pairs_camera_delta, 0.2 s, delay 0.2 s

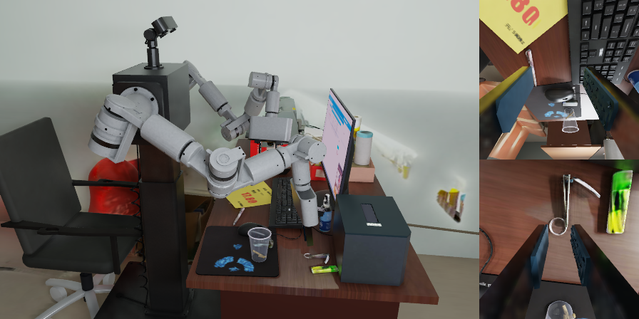R 214 248 1304, 16 92 36, 9 35 -93, 21. L 104 18 1612, -9 100 -1, 97 9 -23, 48. Camera 743, 0 -94 -34

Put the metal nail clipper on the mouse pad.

R: position x=+20 y=-2 z=-8 rotation rx=+0.7 ry=+4.7 rz=-8.1 grip=+1 | L: grip=+1
